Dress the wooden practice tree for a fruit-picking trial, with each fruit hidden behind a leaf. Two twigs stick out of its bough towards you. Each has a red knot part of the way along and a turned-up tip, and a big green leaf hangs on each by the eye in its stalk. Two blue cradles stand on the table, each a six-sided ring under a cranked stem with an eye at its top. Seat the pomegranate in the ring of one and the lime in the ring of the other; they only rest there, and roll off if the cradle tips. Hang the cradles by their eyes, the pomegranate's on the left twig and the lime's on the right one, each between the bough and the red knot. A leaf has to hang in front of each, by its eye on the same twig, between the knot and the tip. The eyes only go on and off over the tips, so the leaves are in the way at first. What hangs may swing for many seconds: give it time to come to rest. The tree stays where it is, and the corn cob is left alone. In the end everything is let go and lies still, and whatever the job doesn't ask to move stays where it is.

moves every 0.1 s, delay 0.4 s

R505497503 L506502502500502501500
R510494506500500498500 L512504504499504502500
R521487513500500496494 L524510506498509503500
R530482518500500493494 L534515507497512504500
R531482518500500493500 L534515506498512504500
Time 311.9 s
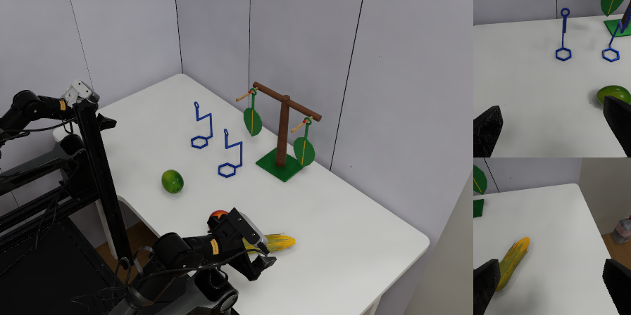C542 R510703406569553549554507416100 L402706525560558555567500426100

R532483521500499493493 L533517502498512504500
R533485524499498493493 L533519498499513504500
R535484527499498492500 L535522496498514504500
R526489520499498494500 L526516496499510502500
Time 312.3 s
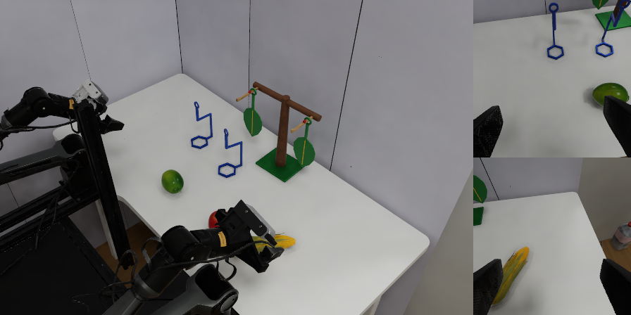C542 R516699409571550549554506416095 L409710526563562548560501420100

R525490523500497494493 L524517492499510502500
R526491527500496493493 L524521489498511503500
R530490533500495492500 L527526485498513504500
R523493525500496494500 L520518489499509503500
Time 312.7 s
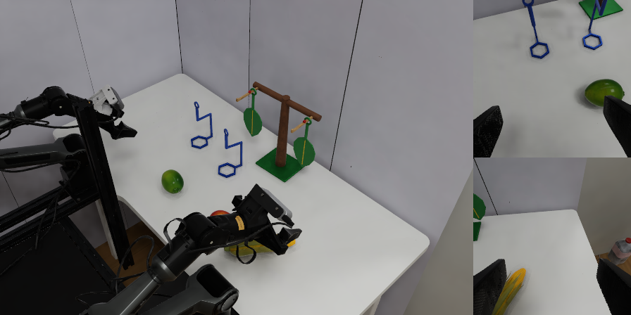C542 R526694416574544550555502417088 L418717526565566538549502413100

R521496527499495494493 L517519488499508503500
R522498531500494494493 L516522485499509503500
R525498538500492493500 L517528480498512504500
R518498528500494494500 L513520485498509502500
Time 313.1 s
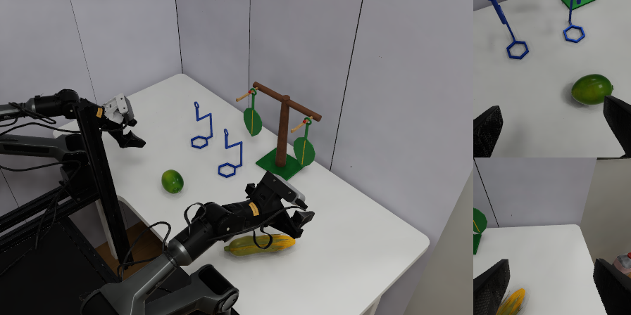C542 R534691424575539553558499419082 L426724522567570527536502407100

R516501530500493494493 L510519484498509502500
R515503534501492494493 L509521480498510503500
R517505542501490494500 L508526476498512504500
R511504531501492495500 L505518483498508503500
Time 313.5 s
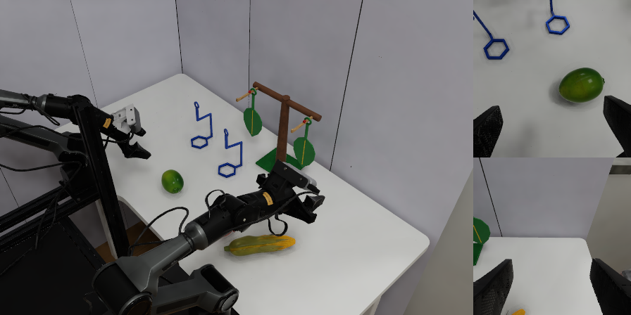C542 R540690434574535558563496422075 L430731518566573519525503403100

R508507532501490495493 L504512488499506501500
R507510537502489495493 L502509491499505501500
R506513544503486495500 L501511490498505502500
R503511533502490497500 L501508492499503501500
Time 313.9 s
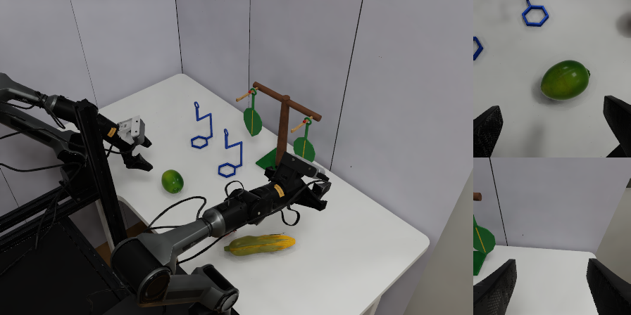C542 R545691444571530564568494427069 L433738512564576510514502401100

R499513532503489498493 L501505495
R497516535504488499493 L501502497
R496520541505486499500 L500502498
R495515530503489499500 L500502498
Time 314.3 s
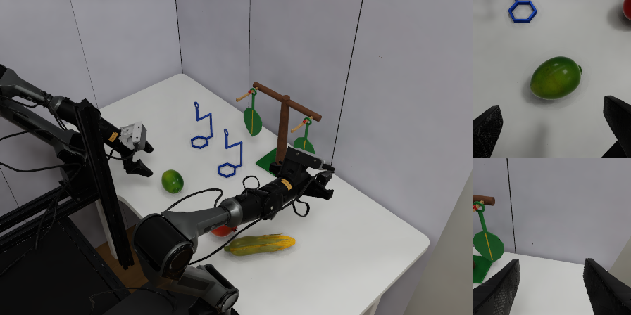C542 R548694455565526572575491435062 L433741509564577506509501400100

R492516529504489500493 L499502498
R489519531505487501493 L500502499
R487523534506486501500
R485523537508484502492
